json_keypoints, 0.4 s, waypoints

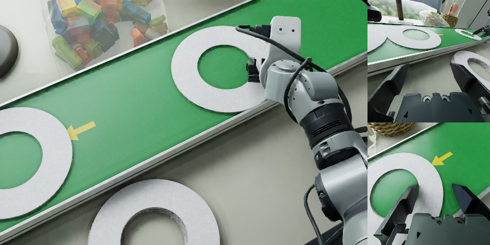R 410 -354 49, 62 -42 -67, -57 -82 -2, 66. L 305 164 51, 80 -53 -28, -50 -85 19, 83. Camera 64 26 673, 44 -25 -86, -49 -87 0
{"right": {"points": [335.5, -303.7, 129.1, 434.3, -318.4, 49.9, 385.1, -389.1, 48.5]}, "left": {"points": [208.7, 227.6, 84.6, 278.9, 120.1, 60.6, 330.3, 207.4, 41.2]}}

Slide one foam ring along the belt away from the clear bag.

{"right": {"points": [333.8, -311.0, 129.2, 431.8, -331.0, 49.8, 378.3, -399.6, 48.8]}, "left": {"points": [208.8, 227.7, 84.7, 279.0, 120.2, 60.8, 330.4, 207.6, 41.4]}}
